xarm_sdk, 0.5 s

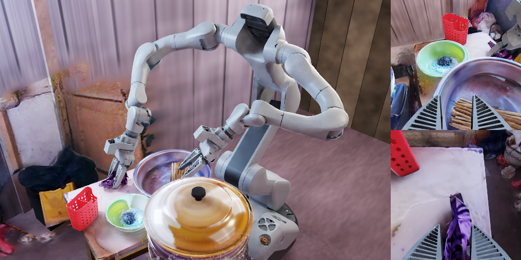R 625 -284 24, 43 -13 -89, -28 -96 0, 47. L 501 30 175, 58 -42 -70, -59 -81 0, 50. Base. Camera 1459 924 1274, -62 -54 -56, -66 75 0
right.set_servo_cartesian([625.5, -283.6, 23.7, 179.9, -26.8, -16.4])
right.set_gripper_position(334)
left.set_servo_cartesian([500.6, 30.2, 174.8, -179.7, -45.7, -36.5])
left.set_gripper_position(353)
base.move(0.0, 0.0, 0.0)

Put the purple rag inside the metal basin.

right.set_servo_cartesian([618.6, -277.1, 101.9, 180.6, -32.3, -4.7])
right.set_gripper_position(0)
left.set_servo_cartesian([500.7, 30.2, 174.5, -179.9, -45.6, -36.4])
left.set_gripper_position(369)
